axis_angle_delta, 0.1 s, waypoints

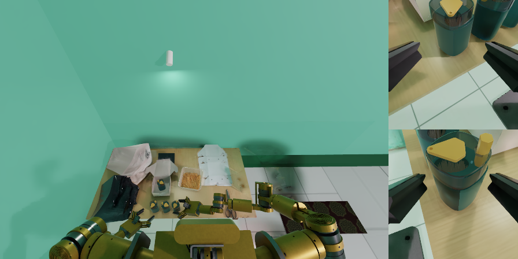R 340 154 43, 29 71 -64, 93 -37 0, 79. L 292 346 62, 66 -38 -65, -50 -86 0, 80. Camera -117 34 1333, 69 -1 -72, -1 -100 0

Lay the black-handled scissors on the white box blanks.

right position: -0.9 -2.6 2.2; rotation: 0.67 -0.54 -0.51 0.5; gripper: 8.0
left position: 0.0 -0.1 0.0; rotation: -0.12 -0.93 -0.36 0.2; gripper: 8.0
